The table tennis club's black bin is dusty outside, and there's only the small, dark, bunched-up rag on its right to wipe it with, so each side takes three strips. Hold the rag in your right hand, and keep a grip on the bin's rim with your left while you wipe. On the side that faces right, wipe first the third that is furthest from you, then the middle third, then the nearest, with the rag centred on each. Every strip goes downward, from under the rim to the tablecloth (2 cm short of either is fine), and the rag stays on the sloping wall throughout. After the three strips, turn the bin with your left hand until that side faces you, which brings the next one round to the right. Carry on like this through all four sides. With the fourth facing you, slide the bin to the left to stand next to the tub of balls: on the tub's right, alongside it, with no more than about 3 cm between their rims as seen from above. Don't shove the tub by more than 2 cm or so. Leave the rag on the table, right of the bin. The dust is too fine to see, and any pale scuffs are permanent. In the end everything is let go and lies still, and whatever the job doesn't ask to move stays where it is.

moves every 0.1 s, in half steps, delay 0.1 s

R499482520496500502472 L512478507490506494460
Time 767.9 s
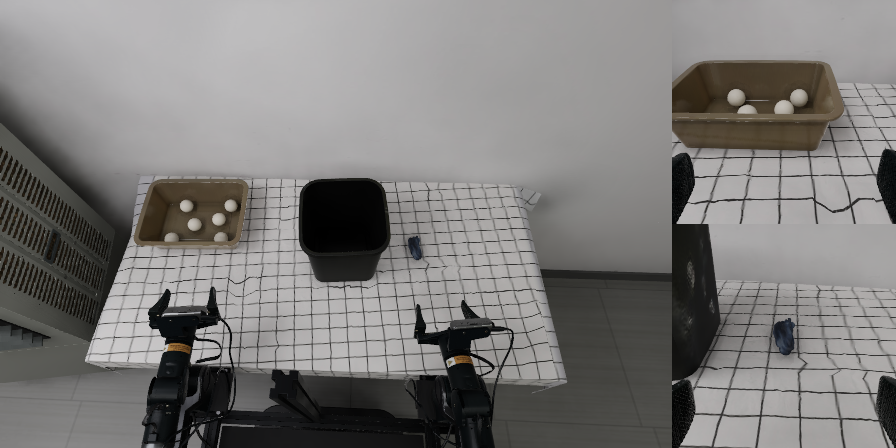C561 R556721319495529596600495506100 L408713328493522597600501507100

R496466542490500504472 L525454515482510491460
R494454586488502507485 L544418536469514485460
R492452621490502506500 L557398555461516484477
R491482645492504506500 L570402575459514484490
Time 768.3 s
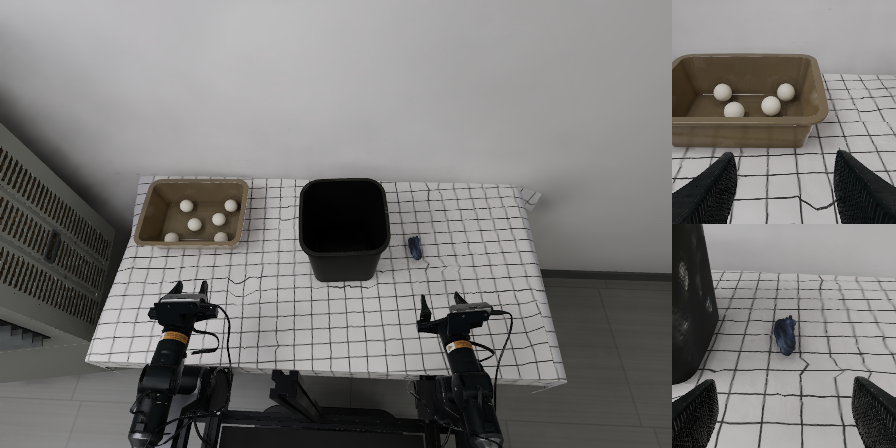C561 R556719327495538592600497507073 L412705331500534594600499501048

R495492604496504504500 L557436559471506487500
R495514608496504502500 L563442569472502491500
R494548614492504500500 L578446586474496495500
R490574631490504500500 L601444605472496497500
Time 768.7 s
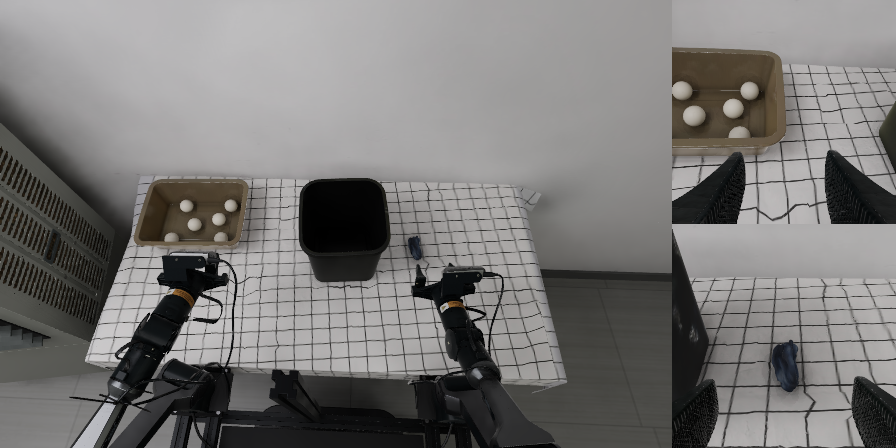C561 R555720346496544590600500504073 L423693343508552585600492496042

R490590617492502500500 L619460608478494499500
R491600601494502498500 L625474604480492501500
R491586572 L635492594486492503500
R493570552500500498500 L638506587488490505500
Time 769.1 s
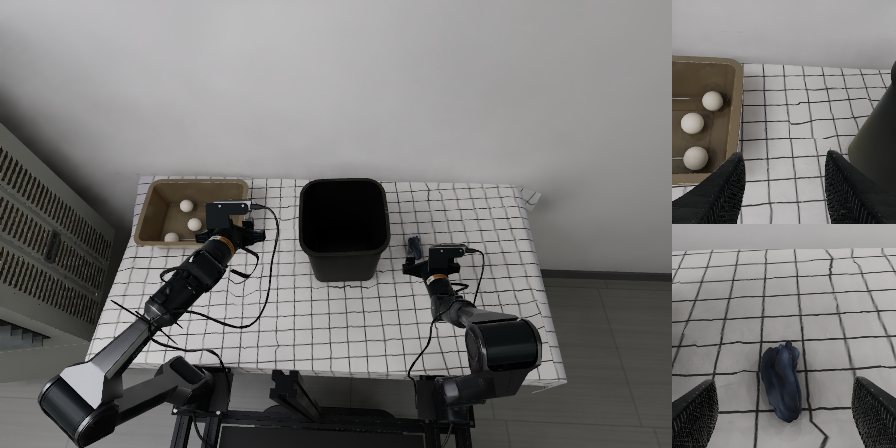C561 R554737363498552585600500502073 L444688361506563577600493498042

R495536530 L634518578494490502500
R497512516 L626526570496490502500
R496500510 L595528558498492502500
R498498508 L568524547
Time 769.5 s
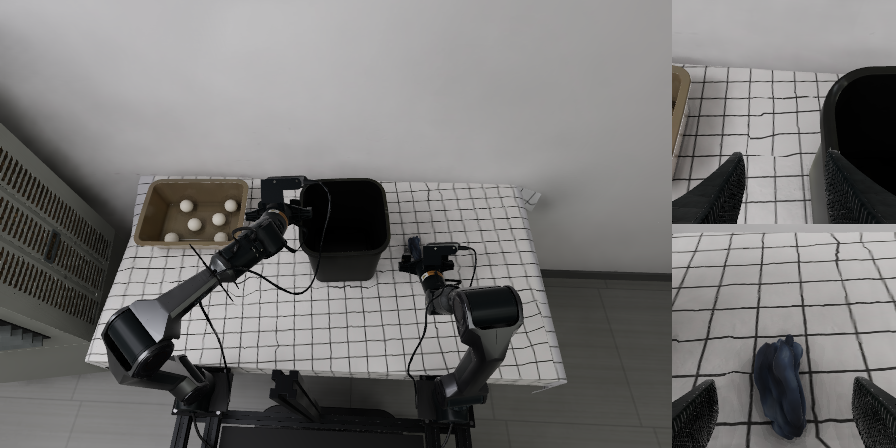C561 R553744367499553585600499502073 L466692374501567574600496502042

R498500506 L535512528
R498500506 L515502513
R498498504 L504494504
R498498504 L502492500
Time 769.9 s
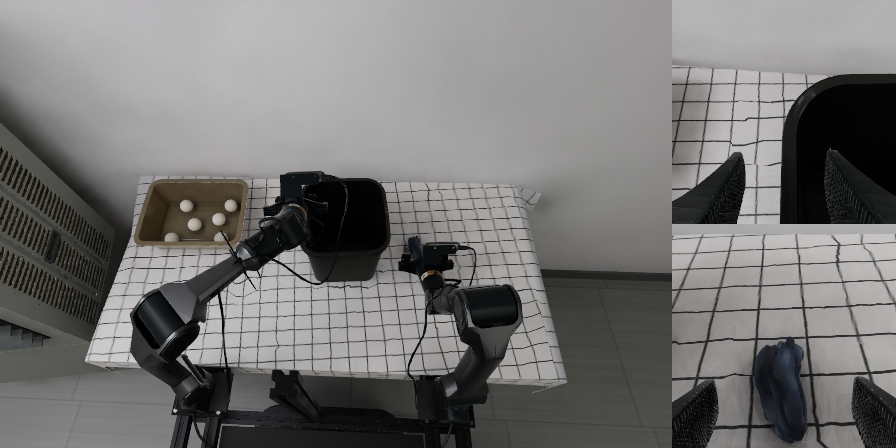C561 R553744368499552585600499502073 L472696379499568574600497503042

L502492500
L502492500
L502494500
hold
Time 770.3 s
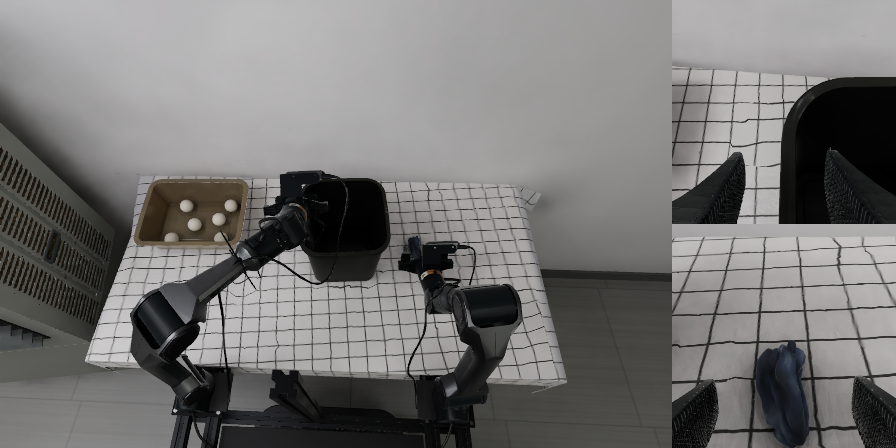C561 R553744368498552586600499502073 L472695379499567574600497504042

hold
hold
hold
R498520510 L502528498494500500500
R495540520 L504556496488500499500
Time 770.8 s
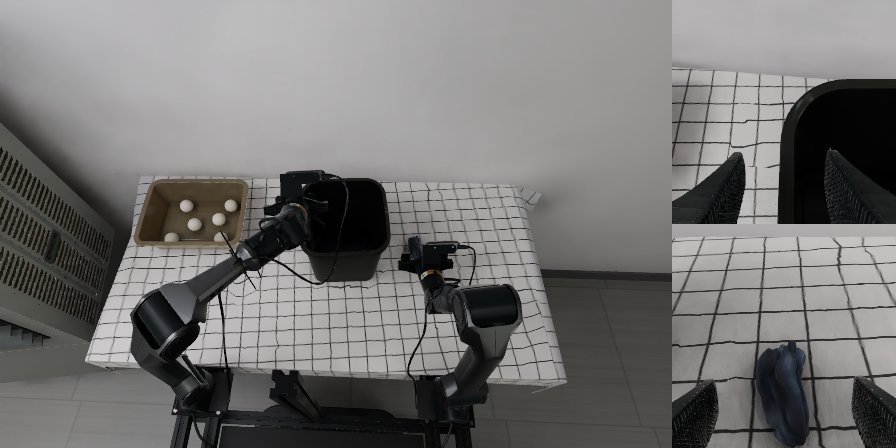C561 R553744369498552586600499502073 L472695379499567574600497504042

R491552528500502500500 L504562494488500499500
R492554532 L504558494488500499500
R493544526 L504536496494500498500
R497530520 L504520498
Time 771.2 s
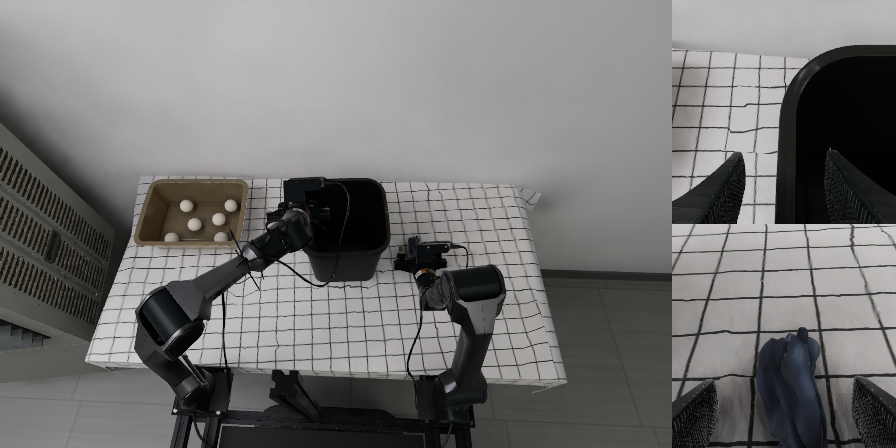C561 R551753373498553585600499503073 L473702378498571570600498505042

R498516510500502500460 L504512500498502496460
R502506506500502500460 L502510500498502498460
R504504500500502500460 L502508500498502498473
R502504498498502500460 L502508500498502498490
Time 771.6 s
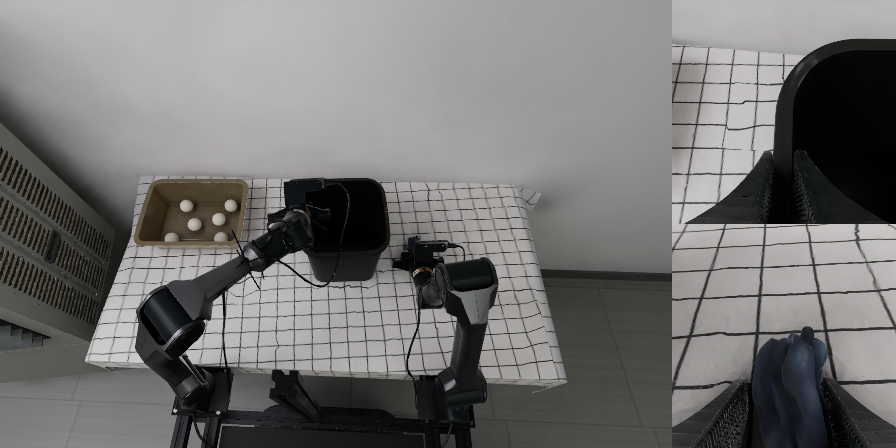C561 R551755375499551586600499502034 L473703378498571570600497506010

R502504496498502500472 L500508500498502500490
R504504496498502500472 L500508498498502500490
R502504498498502500472 L498508498
R498472496502494496490 L486500497500504502490
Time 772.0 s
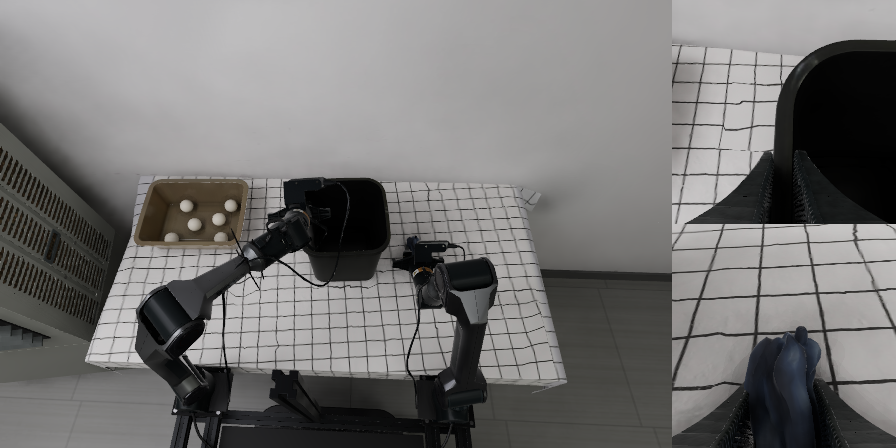C561 R551755375499551586600499501028 L473703378499571570600495505010

R494440494504490492490 L474492495500506502490
R480408497513470477490 L452492492500510504490
R470392499522452465490 L432494491498512504490
R460394500530436453490 L434494493500512504491
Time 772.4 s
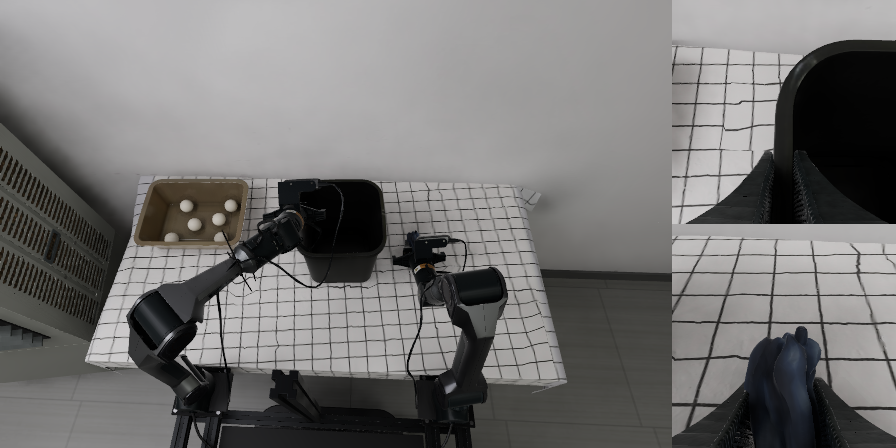C561 R549746376495548588599494509028 L470703377504571570600494501010

R454400500533428446490 L446494497500510506491
R450408500535426444490 L468494498500504504491
R448412503535424444490 L482494499
R446414507537424444490 L488494499
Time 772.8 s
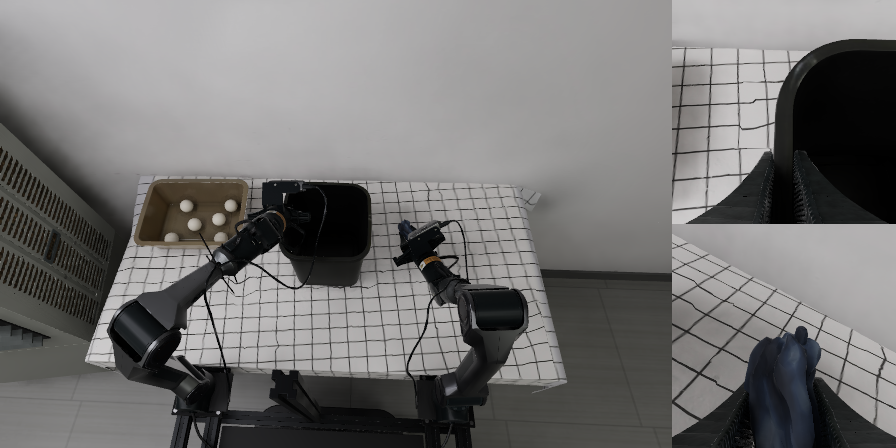C561 R542730376471536589584464542028 L463703377507572569600494496010

R446418507539424444490 L488494499
R446426507538426448490 L488494499
R446428507538428450490 L488494499
R444430507532436458490 L488494499
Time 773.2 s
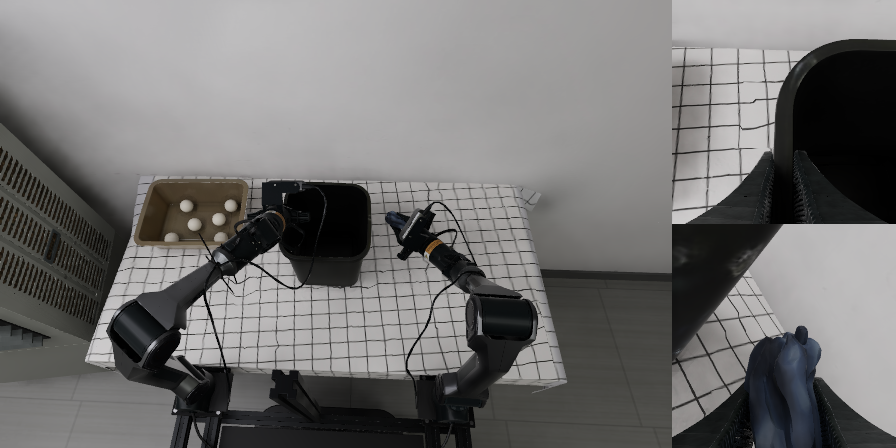C561 R533718379445532577545433559028 L463703377507572569600494496010

R444436509528442463490 L492494498
R446454505517460477490 L504510498
R444470501508472490490 L514526497
R444490497502484498490 L514524499
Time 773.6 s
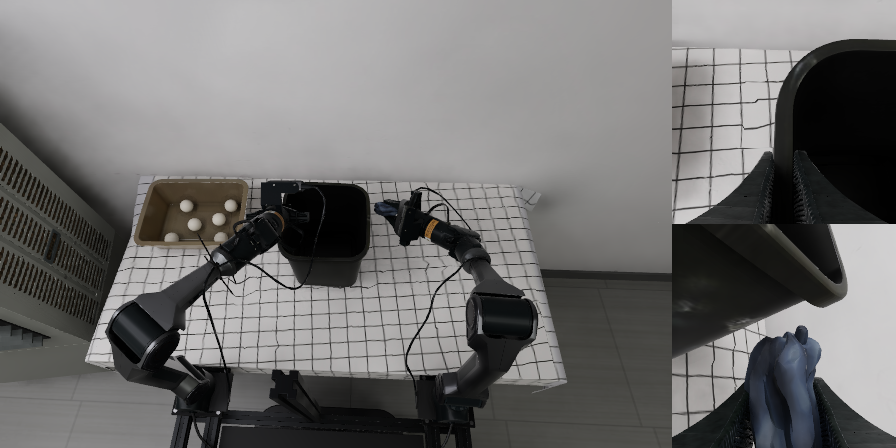C561 R525708381430533564513419556028 L462703376507572569600494496010

R448496499500490500490 L510520500
R468498500 L510520500
R480498501 L510520500
R482496497 L512520499496504504491
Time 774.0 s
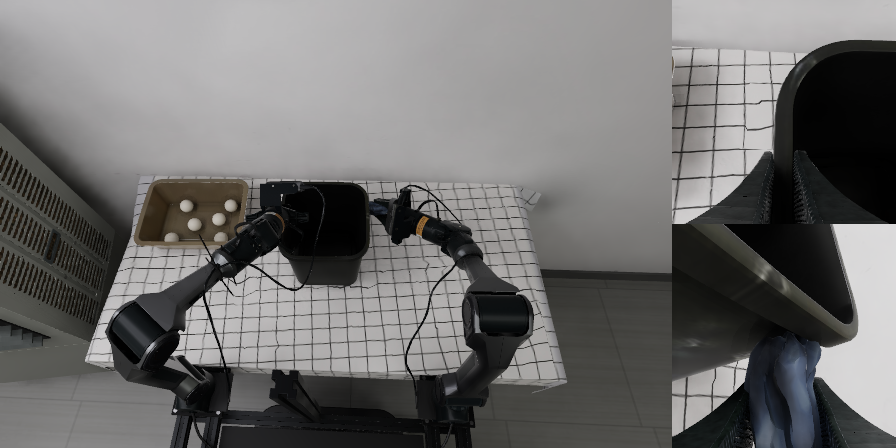C561 R520708381428534561510418557028 L462703376505571570600494499010

R484496497 L514520499496506504491
R484496497 L512520499496506504491
R484496495 L512518499498504504491
R484496495 L512518497498504504491
R486496495 L512518497496504502491
R488496495 L514518497496506502491
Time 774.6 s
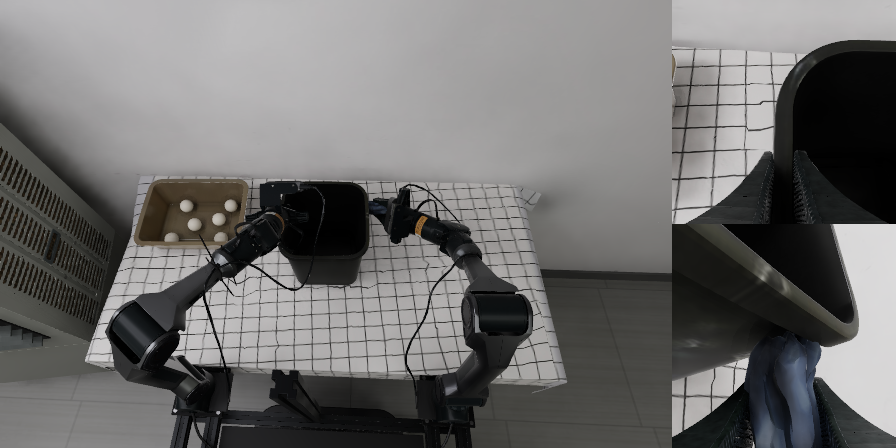C561 R519708382429534561510418557028 L462703377505571571600494499010

R488496495 L514518497496506504491
R488496493 L514518497496506504491
R490518500496494500490 L514518497496506502491
R490538508490494500490 L514518497496506502491
R488572505482496497490 L514518497496506504491
R486598497476496493490 L514516497496506504491
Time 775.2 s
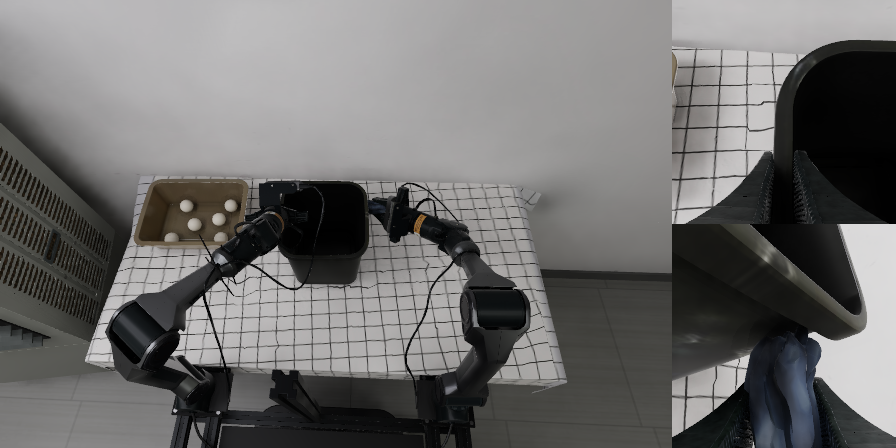C561 R519711383428535560511420559028 L461703377505571571600494500010

R486618491471496489490 L516516495496506502491
R485630489467498488490 L516516495496506502491
R487632487467498486490 L516516495496506502491
R487630487469498485490 L516516495496506502491
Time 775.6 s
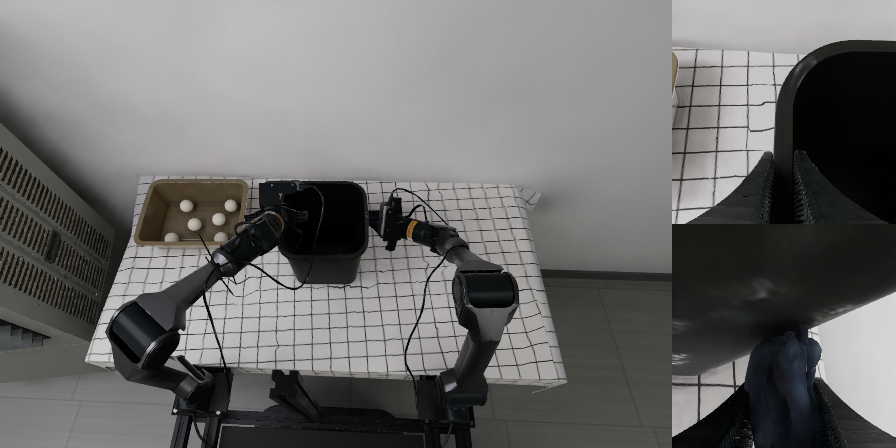C561 R517729384430547554509431572028 L461703377504571571600494500010

R487614487473498487490 L516516495498506502491
R489598488477498489490 L516516495496506502491
R491574488484498491490 L516516495496506502491
R491558488488498493490 L514516495496506502491
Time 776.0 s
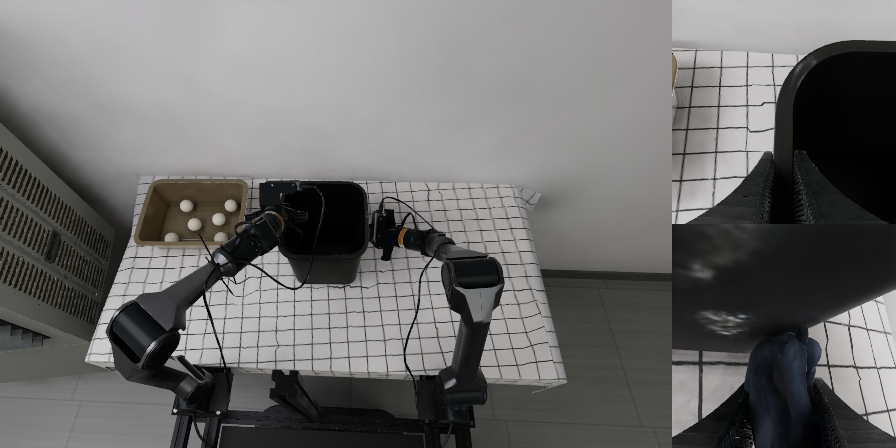C561 R516747383435559548507442581028 L461703377505571571600494499010

R491540488492496494490 L514516495498506502491
R493530488492496496490 L514516495498506502491
R515514487496494498490 L512516495496504502491
R537500486 L514518493496504502491
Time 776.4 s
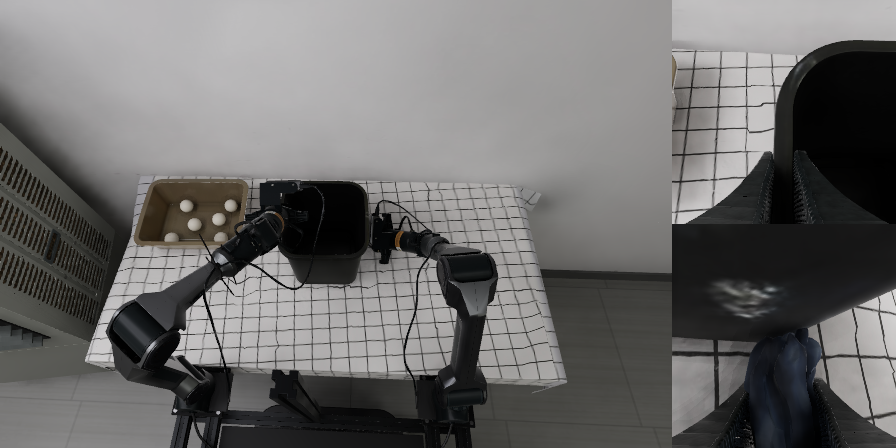C561 R516753383437563545506446584028 L461703377505570571600494499010

R550434468516492505490 L514518495496504502491
R558374453531492513490 L512516495
R549320440547494518490 L508516496
R539294438555496517490 L502516496
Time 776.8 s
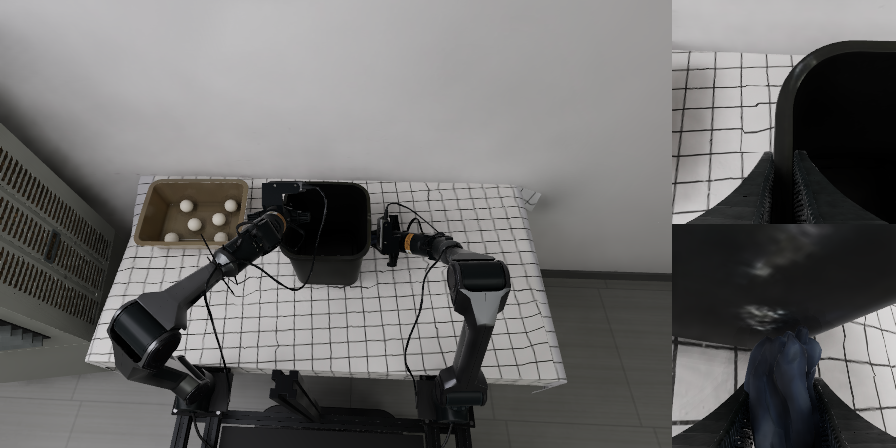C561 R520742377431556546503439579028 L463703377506570571600494497010

R525312443551500516490 L502516496
R515334447545504512490 L502516496
R493400470526506507490 L502516496
R473454489512506503490 L500516496
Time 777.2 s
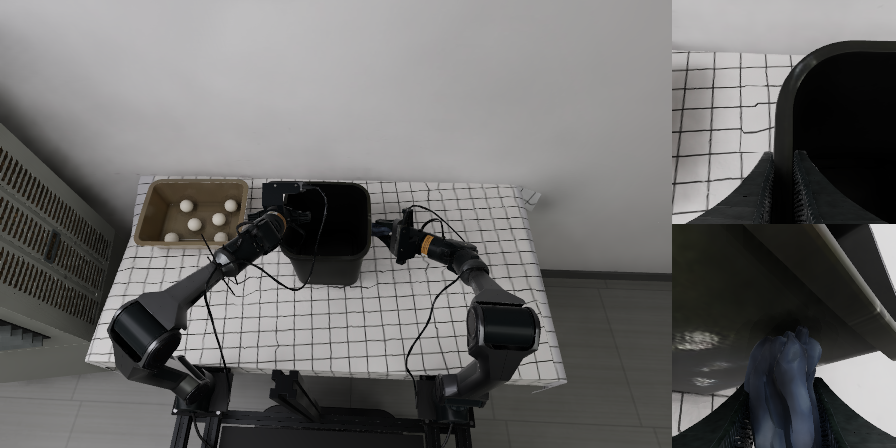C561 R520711368425534556507420559028 L463703377506570571600494497010

R482512501498508498490 L500516496
R484538497490502498490 L502516494
R484572493482500495490 L506514492
R481604489476496491490 L506516492
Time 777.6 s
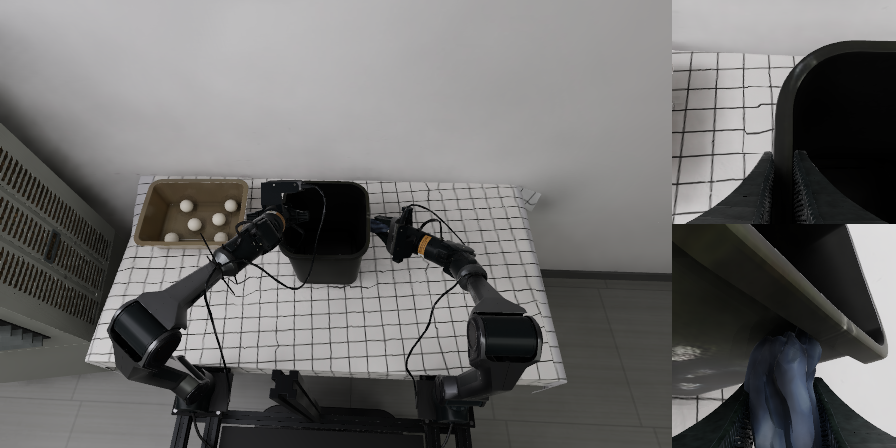C561 R519710369428534561512420559028 L462703378505570571600494498010

R481628485469496487490 L508516492
R481638481467496488490 L508514492
R481638479467496488490 L510514492
R483634479469496485490 L510516492
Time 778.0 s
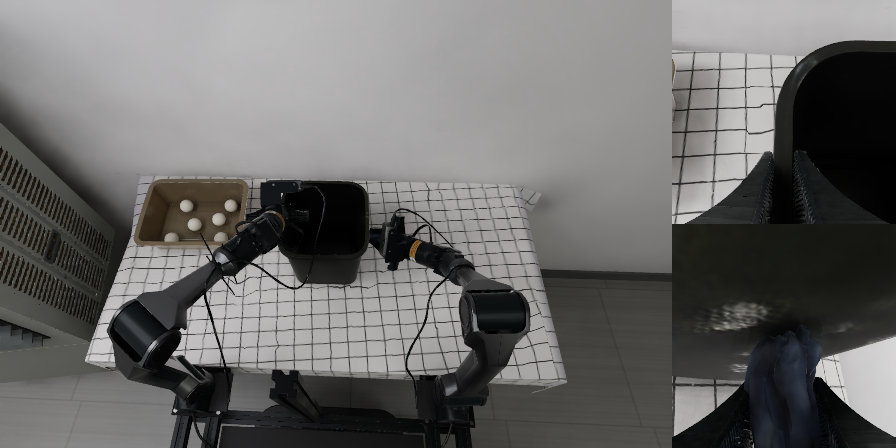C561 R518729370431547555510431571028 L462703378505570571600495498010

R485616479473496487490 L512514491
R485600483477496489490 L512514491
R489572486486496491490 L512514491
R490556490490496492490 L512516491
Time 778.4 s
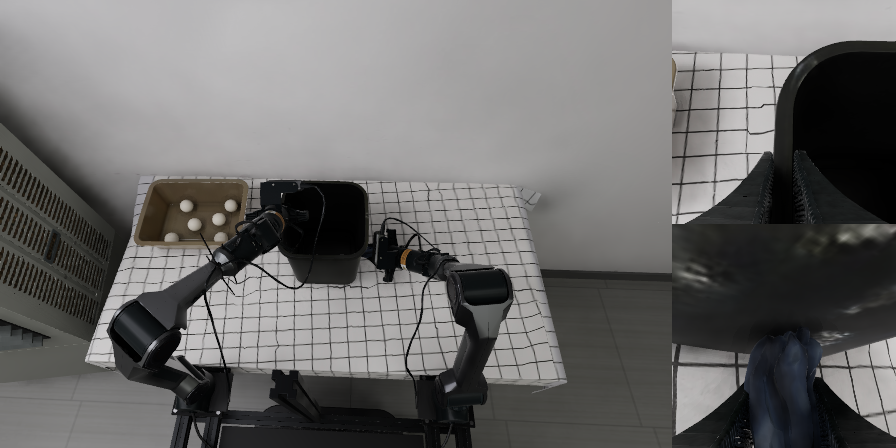C561 R516748367435560547507443582028 L461703378505570571600495498010

R490536492494496494490 L512516491
R492524492496496496490 L512516491
R510508492500494498490 L512516491
R530498491502494500490 L512516491
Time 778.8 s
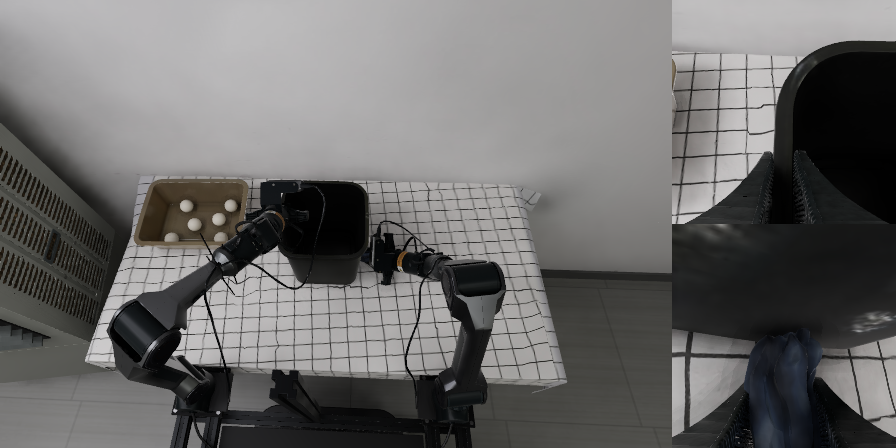C561 R516753367437563545506446584028 L462703378505570571600495498010

R543434472518492507490 L512516491
R552374453533490512490 L510516492
R547322440545492516490 L506516494
R537302434551496518490 L500514494
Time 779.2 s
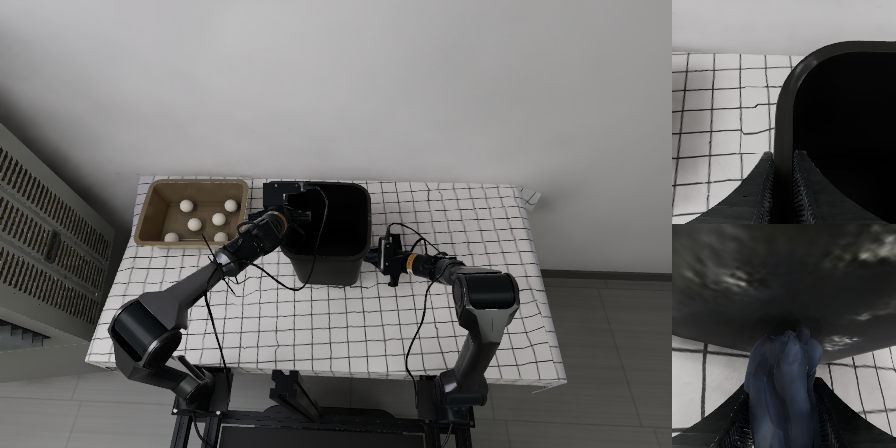C561 R520741362431555547504438578028 L463703377506570571600495497010

R519320435547498514490 L500514494
R509342439541502512490 L498516494
R488410465522504507490 L498514494
R471468485508506502490 L500514494
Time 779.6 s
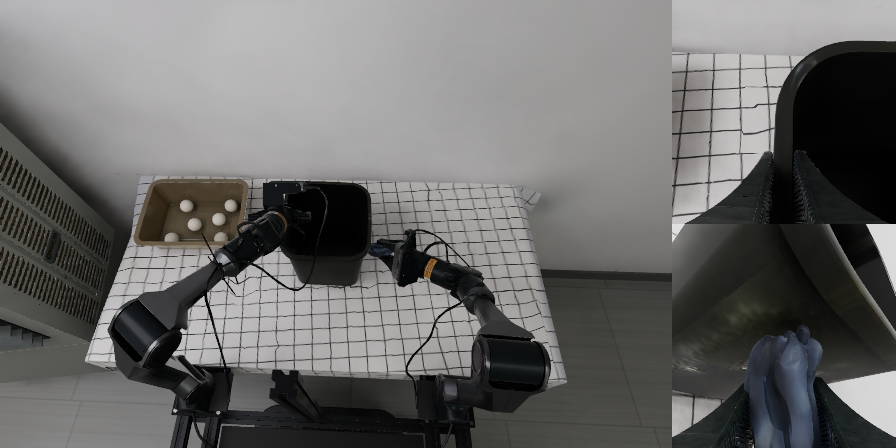C561 R520710353425534557508419558028 L463703377506570571600495497010

R482502499500506500490 L500516494
R492504498 L500516494
R496502494 L506514492
R498502494 L506514492
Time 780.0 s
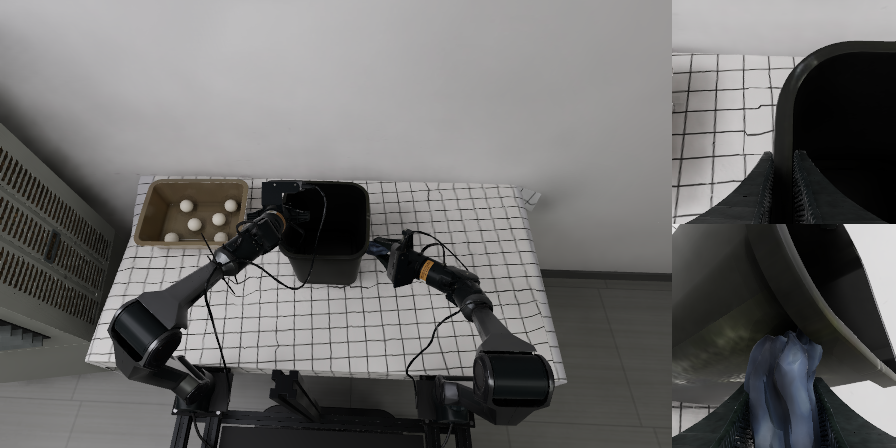C561 R518708353427532560510418557028 L462703378505570571600495497010

R498502494 L506514490
R498502494 L506514492
R498502494 L506516492
R498502494 L506514490
R494520494494500498490 L506514490
R490540494490500496490 L506514492
R488574493482500495490 L506516490
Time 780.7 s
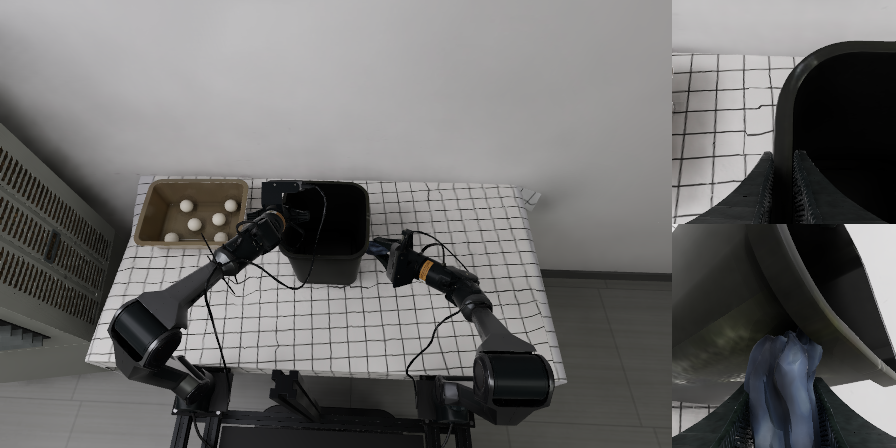C561 R518709353427533560511419557028 L462703378505570571600495497010

R486606491474498491490 L508514490
R485630487467498488490 L511514487
R485636485465498488490 L513514487
R487632485467498488490 L513514487
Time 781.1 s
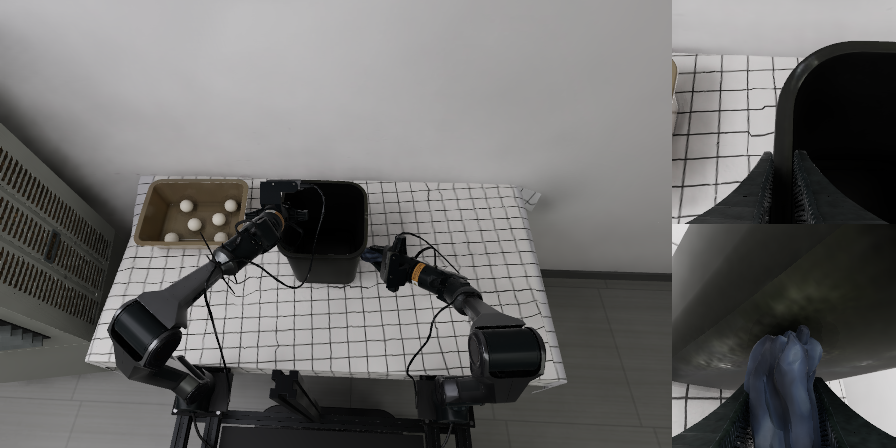C561 R516724354430544556509427568028 L461703378504570571600496498010

R487630485469498487490 L513514487
R489614484473498487490 L515514487
R489598486479498489490 L515514487
R492570492486498491490 L515516487
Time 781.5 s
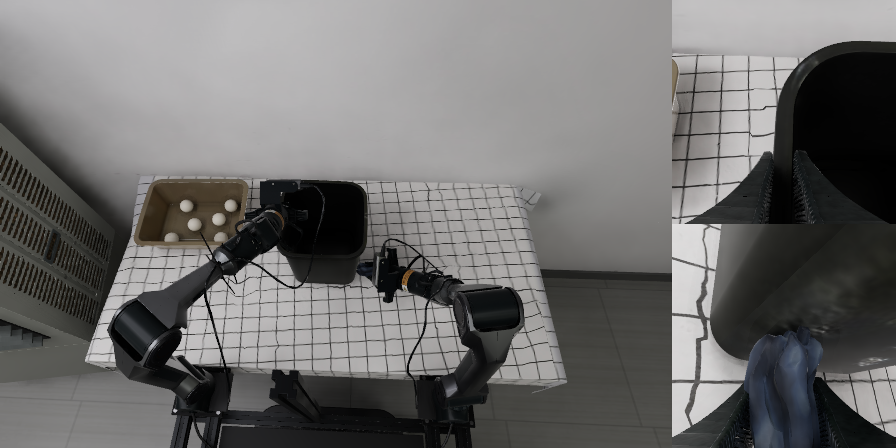C561 R515745352433558547506441580028 L461703378504570571600496498010

R498550500490500494490 L515516487
R498532500494500496490 L515514487
R500522502 L513514487
R522506505 L508504490
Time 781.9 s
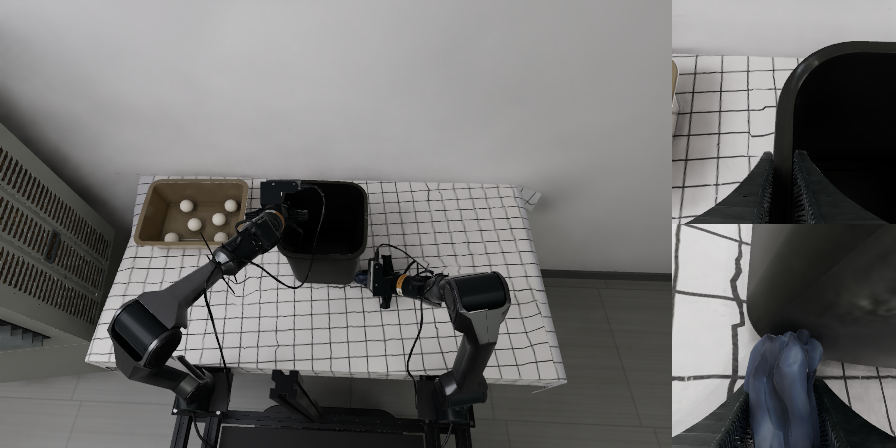C561 R514753350435563543504447584028 L461703378504570571600496498010

R542502504 L504492492
R563478517506504500490 L510488508496520500490
R578454532512508501490 L515488521498536500490
R575426552518510505490 L524490539500554500490
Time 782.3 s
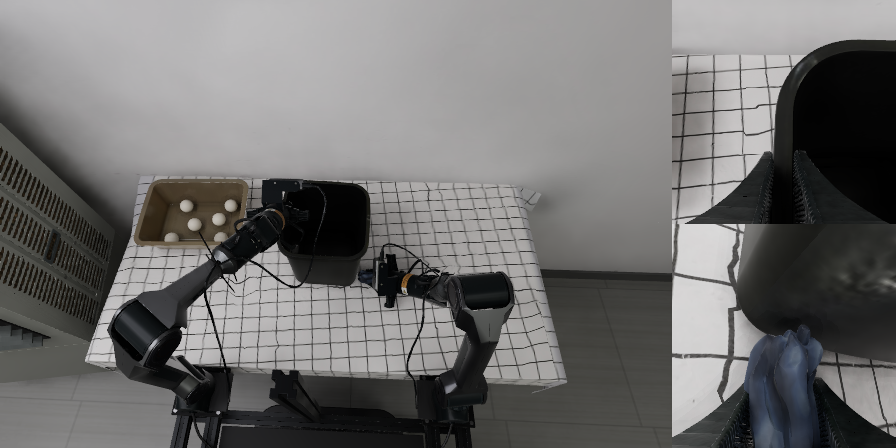C561 R518752351434562543504445583028 L463703379509571570600496491010

R552440542516508503490 L518490533502544500491
R546432548516508503490 L522490537500550500491
R538454532510506502490 L515490527500538500490
R538434548516506503490 L528486535502554502491
